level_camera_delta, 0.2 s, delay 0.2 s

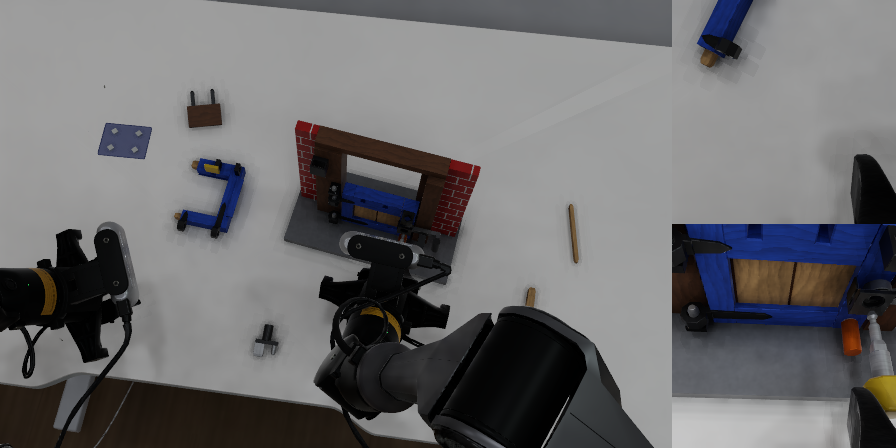R 69 828 293, 23 66 71, 96 -5 -26, 16. L -248 821 265, 39 87 30, 27 21 -94, 19. Camera 886, 0 92 40, 100 0 0

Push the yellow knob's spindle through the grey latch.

R505497508503501499484 L500500500500500500501
